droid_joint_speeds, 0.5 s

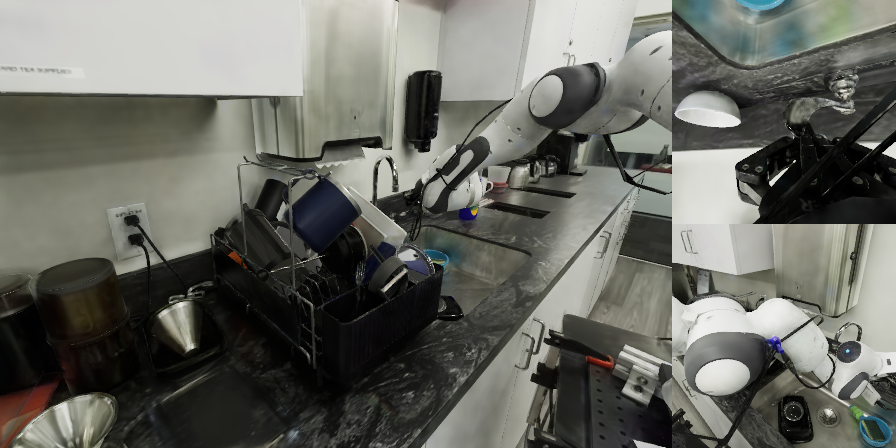R joints -44 63 6 -77 -11 191 1, 703 -548 100, 64 -43 -64, 57 82 1, 0. Camera 251 562 442, 55 -77 -34, -82 -58 -1

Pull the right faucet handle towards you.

[0.07, -0.07, -0.07, -0.14, 0.03, 0.08, 0.04, 1.00]
